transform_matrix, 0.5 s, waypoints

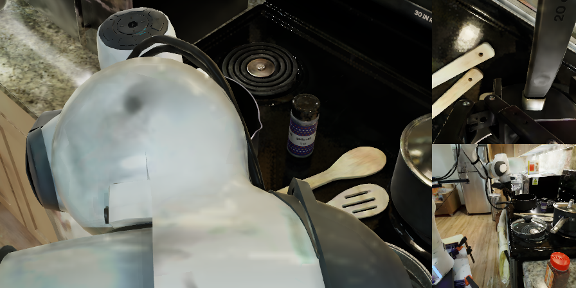R 556 252 99, 18 0 -98, -9 100 -1, 75. Camera 28 8 832, 64 21 -74, 32 -95 0
matrix: -0.979 -0.092 0.182 0.556 -0.092 0.996 0.003 0.252 -0.181 -0.013 -0.983 0.099; gripper: 0.075

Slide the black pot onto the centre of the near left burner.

matrix: -0.982 -0.089 0.166 0.559 -0.087 0.996 0.022 0.258 -0.167 0.008 -0.986 0.082
